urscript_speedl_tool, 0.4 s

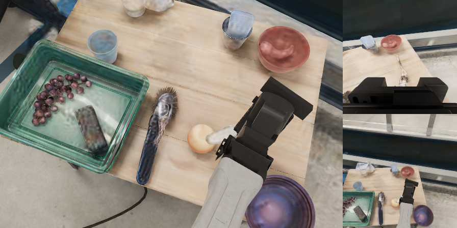R 193 647 245, 43 63 64, 78 9 -61, 24. Camera 756, 0 92 39, 100 0 0

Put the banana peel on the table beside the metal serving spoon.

speedl(in_tool([0.004, -0.246, 0.118, 0.22, -0.09, -0.11]), a=5)
rq_move(255)
